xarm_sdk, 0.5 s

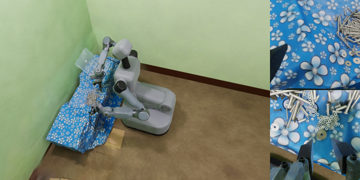R 331 27 48, 0 10 -99, 51 -86 -9, 29. L 303 335 119, 79 -21 -57, -28 -96 -3, 101. Camera -427 1140 1839, 17 -56 -81, -96 -29 0
right.set_servo_cartesian([330.6, 26.9, 48.1, -175.0, -3.0, 30.3])
right.set_gripper_position(243)
left.set_servo_cartesian([302.5, 334.6, 119.4, -177.2, -55.1, -18.4])
left.set_gripper_position(850)

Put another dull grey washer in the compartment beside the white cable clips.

right.set_servo_cartesian([328.7, 27.2, 26.9, -175.1, -2.9, 30.1])
right.set_gripper_position(250)
